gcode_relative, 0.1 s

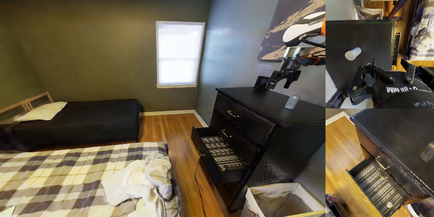R 502 -185 142, 2 -2 -100, 2 100 -2, 88. Camera -54 572 333, 88 -10 -46, -11 -99 0

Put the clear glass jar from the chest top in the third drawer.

G91 G1 X0.6 Y-14.1 Z-0.4 A0.0 B0.0 C0.0 S87.8
